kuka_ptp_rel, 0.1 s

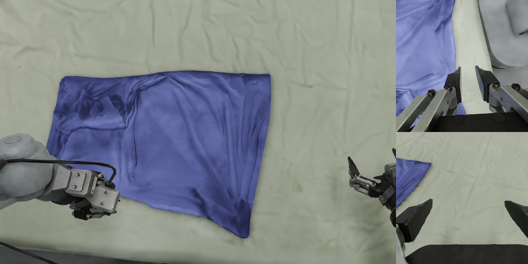R joints -94 59 44 106 23 -20 -20, 422 -332 148, 78 22 -58, 27 -96 1, 100. L joints -45 -13 110 -123 -24 19 45, 256 209 209, -6 -34 -94, -99 15 1, 20. Camera 145 28 1304, 25 2 -97, 8 -100 0

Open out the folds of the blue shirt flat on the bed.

L: GRIP(19.8)
